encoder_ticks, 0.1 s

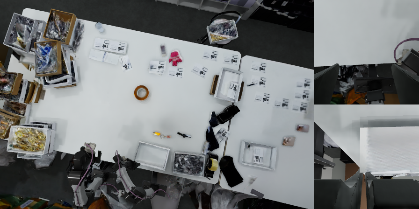R joints 57 118 83 -79 16 -28, 191 -46 59, 2 -47 -88, 100 -1 3, 4. L joints 11 86 111 -87 6 10, 280 272 307, 48 -2 -88, -2 -100 1, 87. Camera 658 -103 1503, 5 2 -100, 23 -97 0
2699,3392,2997,1149,2225,1726,4,2173,3026,3314,1059,2121,2166,87

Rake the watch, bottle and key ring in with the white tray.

2707,3417,2991,1159,2221,1727,0,2173,3026,3314,1059,2121,2166,87
